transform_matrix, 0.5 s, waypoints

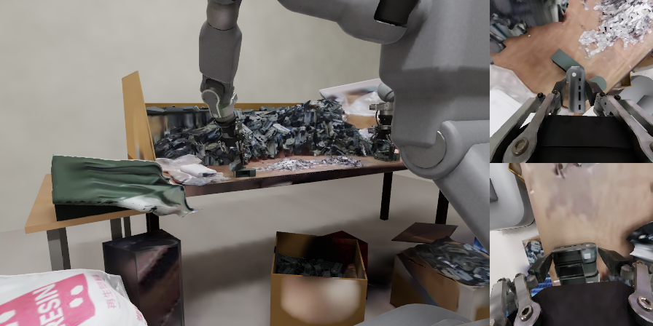R 476 -371 17, 0 2 -100, 100 -1 0, 88. L 492 349 47, 33 -37 -87, -70 -71 3, 35. Camera -499 775 262, 89 -41 -20, -42 -91 0
right matrix: 0.009 1.000 0.000 0.476 1.000 -0.009 0.021 -0.371 0.021 0.000 -1.000 0.017; gripper: 0.088
left matrix: 0.630 -0.703 0.331 0.492 -0.599 -0.711 -0.368 0.349 0.494 0.033 -0.869 0.047; gripper: 0.035

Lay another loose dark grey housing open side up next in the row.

right matrix: -0.022 1.000 0.004 0.476 0.999 0.022 0.036 -0.365 0.036 0.005 -0.999 0.047
left matrix: 0.577 -0.740 0.345 0.494 -0.633 -0.672 -0.385 0.338 0.517 0.004 -0.856 0.082; gripper: 0.000
